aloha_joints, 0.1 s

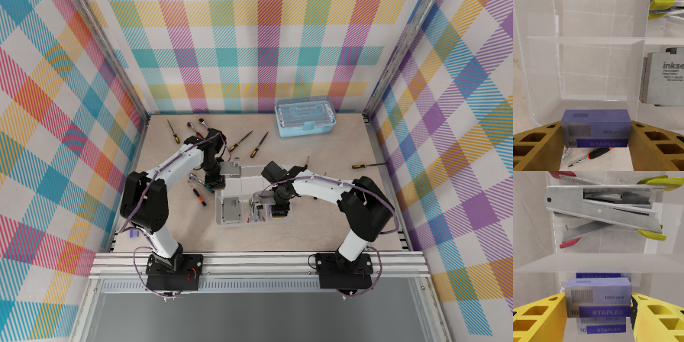R joints 47 97 60 -45 -9 -49, 203 -61 53, -2 21 -98, 100 9 0, 50. L joints -24 98 75 -60 8 61, 299 149 106, 4 -18 -98, -100 -9 -3, 50. Camera -162 6 950, 51 0 -86, 0 -100 -1
[-0.413, 1.719, 1.314, -1.044, 0.141, 1.058, 0.53, 0.813, 1.689, 1.046, -0.786, -0.164, -0.852, 0.53]

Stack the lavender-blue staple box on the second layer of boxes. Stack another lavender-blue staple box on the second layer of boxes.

[-0.413, 1.719, 1.314, -1.044, 0.141, 1.058, 0.42, 0.814, 1.715, 1.067, -0.799, -0.151, -0.844, 0.42]
